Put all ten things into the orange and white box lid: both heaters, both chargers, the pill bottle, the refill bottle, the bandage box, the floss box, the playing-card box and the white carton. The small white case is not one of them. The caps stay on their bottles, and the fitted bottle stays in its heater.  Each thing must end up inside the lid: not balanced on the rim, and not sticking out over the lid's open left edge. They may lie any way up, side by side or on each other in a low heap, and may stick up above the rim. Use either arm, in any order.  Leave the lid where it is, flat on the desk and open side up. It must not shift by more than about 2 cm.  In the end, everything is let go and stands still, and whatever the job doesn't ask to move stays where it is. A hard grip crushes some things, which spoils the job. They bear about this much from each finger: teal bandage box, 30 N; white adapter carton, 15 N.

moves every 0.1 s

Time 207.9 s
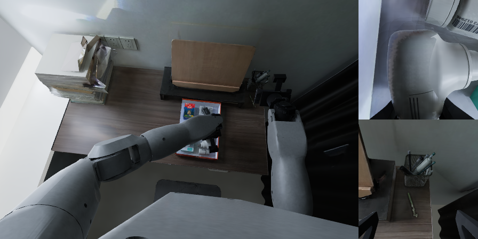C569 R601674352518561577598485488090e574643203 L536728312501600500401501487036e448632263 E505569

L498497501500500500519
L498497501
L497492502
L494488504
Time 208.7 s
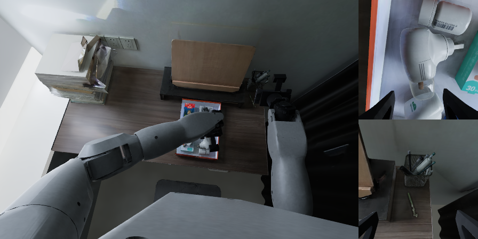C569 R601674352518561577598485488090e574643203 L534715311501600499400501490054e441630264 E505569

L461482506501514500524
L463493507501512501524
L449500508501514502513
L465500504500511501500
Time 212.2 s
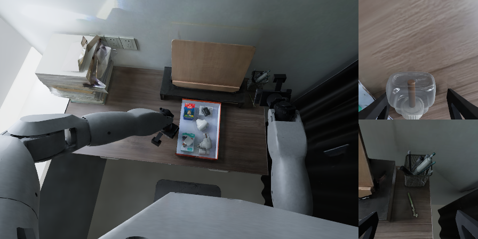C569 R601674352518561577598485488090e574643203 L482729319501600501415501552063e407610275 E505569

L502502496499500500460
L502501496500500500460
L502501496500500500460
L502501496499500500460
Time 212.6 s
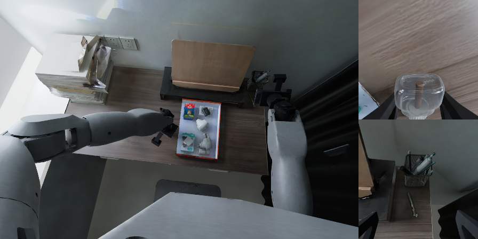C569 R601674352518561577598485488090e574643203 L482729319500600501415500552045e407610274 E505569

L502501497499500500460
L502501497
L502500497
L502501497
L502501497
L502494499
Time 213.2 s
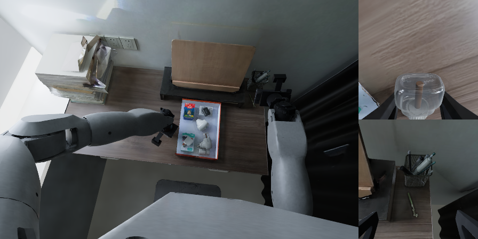C569 R601674352518561577598485488090e574643203 L482729319500600501415500552045e407610274 E505569

L501488501500498499490
L513475505500491500490
L526465509500486500490
L543469512500482499490
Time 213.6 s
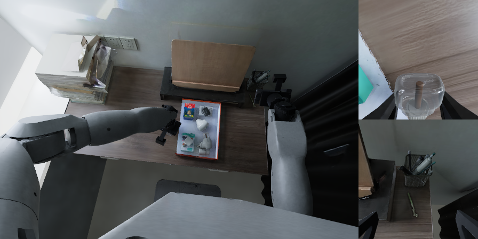C569 R601674352518561577598485488090e574643203 L487720320499600499408499539045e409611274 E505569

L554478509501480499490e530511510
L557495504500482499490e539515508
L552507501500485499490
L531516503500490500490
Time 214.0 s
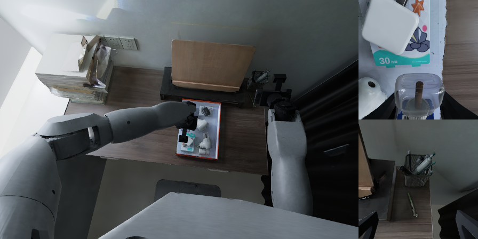C569 R601674352518561577598485488090e574643203 L507718322501600500401501517045e421616277 E505569

L514521501500495500490
L498520503
L492516504
L495509503
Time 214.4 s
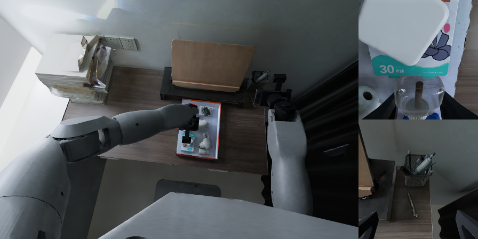C569 R601674352518561577598485488090e574643203 L510726323501600500401501512045e427619276 E505569

L495504504
L499500503
L499499502
L500498502
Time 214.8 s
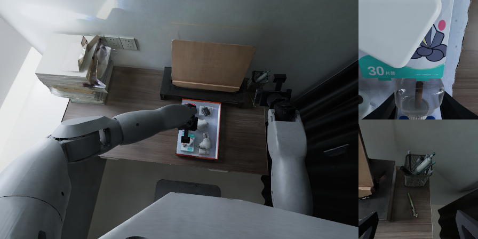C569 R601674352518561577598485488090e574643203 L508727324501600500401501511045e427620276 E505569

L499498501
L499498501
L499498502
L498498501
L499498501
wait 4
L500499500500501500515
L500499500500501500515
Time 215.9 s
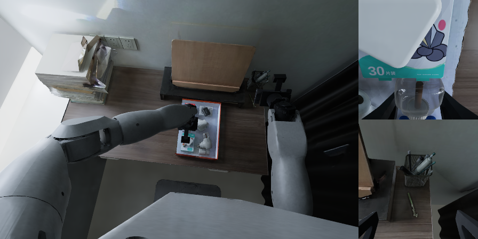C569 R601674352518561577598485488090e574643203 L508727324500600500401500512050e427620276 E505569

L500498500500500500514
L499497500
L498492502
L494488503
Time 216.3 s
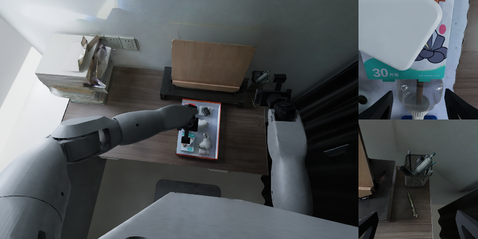C569 R601674352518561577598485488090e574643203 L509727323500600500401500513058e427620275 E505569

L488476504
L483466506
L470456510500499499532
L472468509500499500532
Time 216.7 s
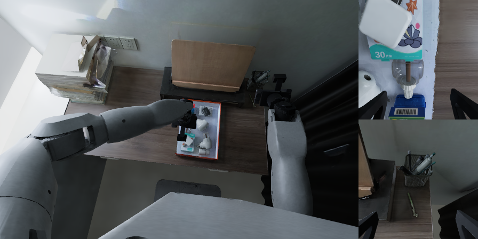C569 R601674352518561577598485488090e574643203 L503713324502600499401502512079e417615276 E505569

L462466509501499501519
L472476506
L464467504
L447460508
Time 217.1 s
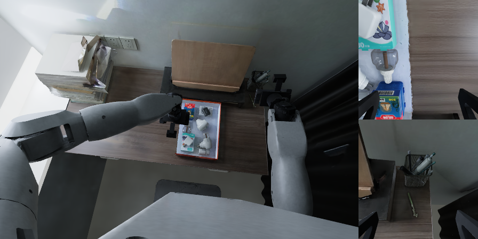C569 R601674352518561577598485488090e574643203 L493705325501600499401501512089e406609275 E505569

L438468510
L432483512e457471485
L445500508500498502500
L464506503
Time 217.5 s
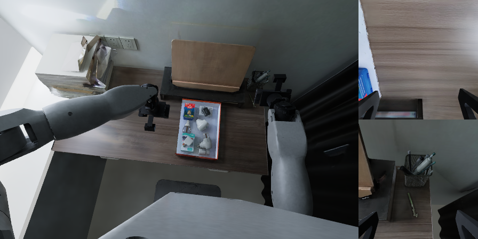C569 R601674352518561577598485488090e574643203 L469697330500600501401500510089e390599271 E505569

L487511498
L497513497
L500509498
L501504498
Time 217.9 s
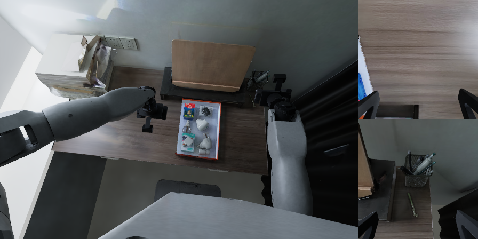C569 R601674352518561577598485488090e574643203 L467701330500600500401500511089e390599270 E505569

hold
hold
hold
hold
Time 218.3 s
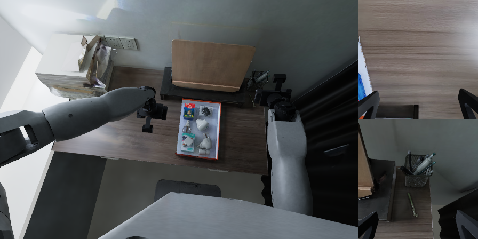C569 R601674352518561577598485488090e574643203 L467701330500600500401500511089e390599270 E505569

hold
hold
hold
hold
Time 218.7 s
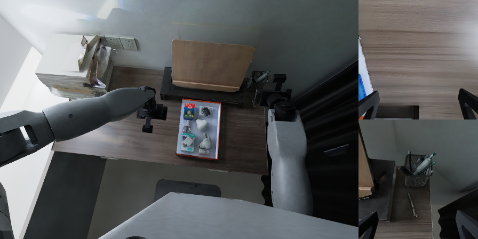C569 R601674352518561577598485488090e574643203 L467701329501600500401501511089e390599270 E505569

hold
hold
hold
hold
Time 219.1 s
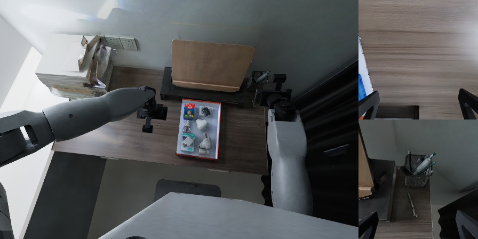C569 R601674352518561577598485488090e574643203 L467701329501600500401501511089e390599270 E505569

done
